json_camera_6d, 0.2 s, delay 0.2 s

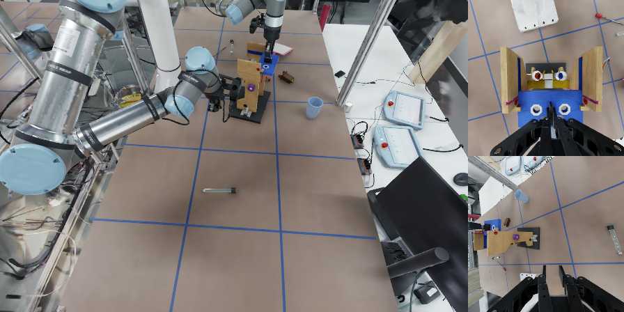R -55 -212 960, 13 16 98, -24 96 -12, 31. L 168 -475 1187, -1 57 82, 31 -78 55, 7. Camera 1008, 0 -58 -82
{"right": {"position": [-0.055, -0.212, 0.960], "rotation": [0.961, 0.223, -0.163, -0.244, 0.962, -0.124], "gripper": 0.031}, "left": {"position": [0.168, -0.475, 1.187], "rotation": [-0.951, -0.256, 0.171, 0.308, -0.779, 0.547], "gripper": 0.007}}

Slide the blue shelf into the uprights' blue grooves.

{"right": {"position": [-0.055, -0.212, 0.960], "rotation": [0.961, 0.224, -0.163, -0.245, 0.961, -0.125], "gripper": 0.030}, "left": {"position": [0.145, -0.481, 1.191], "rotation": [-0.951, -0.256, 0.171, 0.308, -0.779, 0.547], "gripper": 0.000}}
